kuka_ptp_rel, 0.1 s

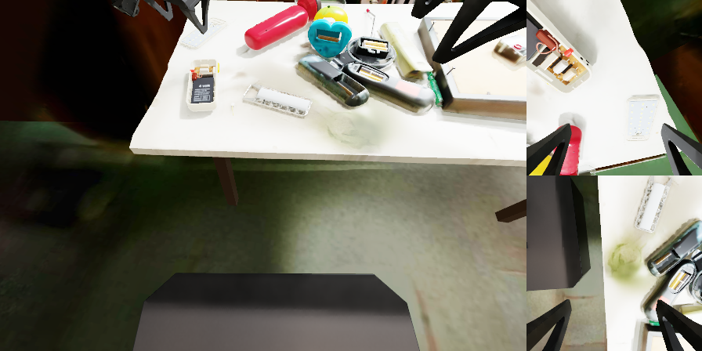R joints -113 49 100 -107 -107 29 77, 479 -154 193, 2 27 -96, 100 -7 0, 84. L joints 102 -27 -117 63 -71 2 64, 723 185 82, 18 -11 -98, 55 84 0, 91. Torso joints 280. Base. Camera 218 26 326, 51 0 -86, 0 -100 0

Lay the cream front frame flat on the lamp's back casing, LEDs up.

R: GRIP(84.6)
L: GRIP(91.7)
SET_base({forward 4.4, left -2.1, turn_left 0.14})
